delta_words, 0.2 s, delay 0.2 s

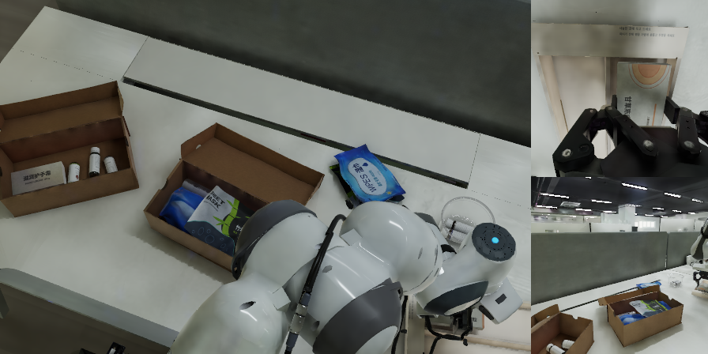R 394 1215 389, 8 100 -1, 15 0 99, 63. Camera 1253, 0 86 50, 100 0 0

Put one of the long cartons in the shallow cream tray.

R left 1 near 1 tipaway 0 close 34
